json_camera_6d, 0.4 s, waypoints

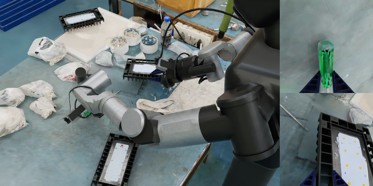R 49 -70 1339, -79 13 60, 11 -93 34, 25. L -194 65 1301, -16 32 93, -65 -75 15, 17. Camera 1004, 0 -69 -73
{"right": {"position": [0.049, -0.070, 1.339], "rotation": [-0.603, -0.338, -0.723, 0.110, -0.932, 0.345], "gripper": 0.025}, "left": {"position": [-0.194, 0.065, 1.301], "rotation": [-0.747, 0.579, -0.327, -0.646, -0.748, 0.151], "gripper": 0.017}}

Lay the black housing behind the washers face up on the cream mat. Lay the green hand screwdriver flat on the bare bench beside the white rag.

{"right": {"position": [0.108, -0.066, 1.332], "rotation": [-0.528, -0.250, -0.812, -0.082, -0.936, 0.341], "gripper": 0.000}, "left": {"position": [-0.180, 0.046, 1.269], "rotation": [-0.743, 0.579, -0.335, -0.649, -0.746, 0.150], "gripper": 0.000}}
